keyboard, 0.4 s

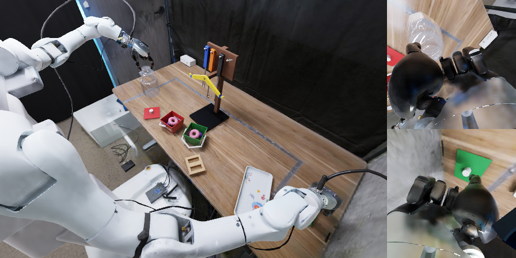R 444 663 195, 23 97 -4, -95 22 -22, 44, tips -27 -134 246, -24 -189 246, -5 -142 145, 21 -138 143, 37 -147 131. L -323 551 996, -6 100 1, 90 5 44, 59, tips -49 133 233, -50 205 231, -20 154 132, 0 155 130, 15 166 116. Camera 750, -1 76 65, 100 1 0

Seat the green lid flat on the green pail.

R> z3 L> a1 f13 w1 k2 j1 x44
